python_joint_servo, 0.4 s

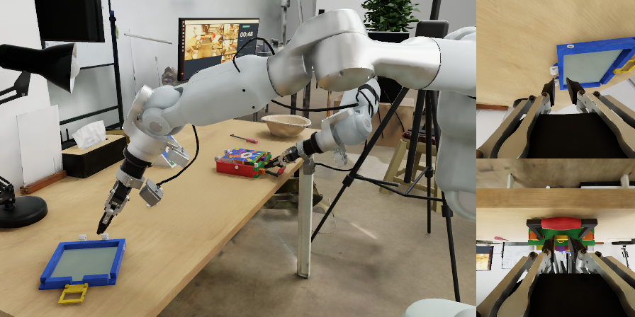R joints 17 64 -85 111 -80 -22 -80, 546 -38 26, 86 -1 -51, 1 100 0, 27. L joints -38 -46 99 -49 34 -34 33, 714 540 52, 43 26 -86, -51 86 0, 22. Camera 121 1120 484, 40 -86 -33, -91 -42 0
right.servo_j([0.294, 1.110, -1.487, 1.940, -1.391, -0.385, -1.396])
right.gripper.move(0.027)
left.servo_j([-0.662, -0.797, 1.722, -0.858, 0.587, -0.586, 0.581])
left.gripper.move(0.022)

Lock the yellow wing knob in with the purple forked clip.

right.gripper.move(0.017)
left.servo_j([-0.661, -0.803, 1.721, -0.837, 0.578, -0.591, 0.582])
